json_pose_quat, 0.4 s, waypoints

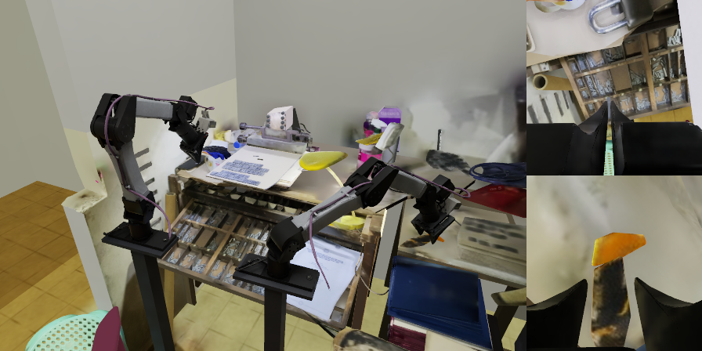R 446 -660 -79, 41 -38 -83, -70 -72 -2, 52. L 341 207 136, 56 -16 -81, -31 -95 -3, 3. Camera -669 -429 683, 83 30 -47, 34 -94 0
{"right": {"position": [0.446, -0.660, -0.079], "rotation": [0.100, 0.885, -0.364, 0.273], "gripper": 0.052}, "left": {"position": [0.341, 0.207, 0.136], "rotation": [0.035, 0.939, -0.154, 0.304], "gripper": 0.003}}

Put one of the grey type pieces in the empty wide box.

{"right": {"position": [0.444, -0.655, -0.012], "rotation": [0.107, 0.877, -0.361, 0.298]}, "left": {"position": [0.281, 0.222, 0.035], "rotation": [0.125, 0.870, -0.396, 0.266], "gripper": 0.000}}
